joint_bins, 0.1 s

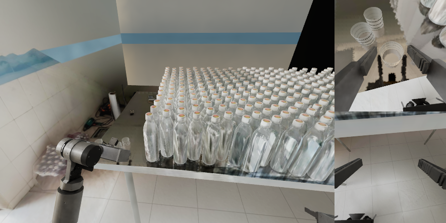R joints 108 -72 -74 -125 22 98 -1, 517 -409 -4, 73 -2 -68, -3 -100 0, 92. L joints -106 -104 109 -131 19 105 -3, 597 332 26, 70 -5 -71, -7 -100 0, 51. Torso joints 627. Base. Head 14 30. Camera 134 11 535, 84 21 -50, 23 -97 -1

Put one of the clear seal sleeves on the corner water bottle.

128 128 128 128 128 128 128 255 128 128 128 129 128 127 128 139 128 128 128 128 128 128
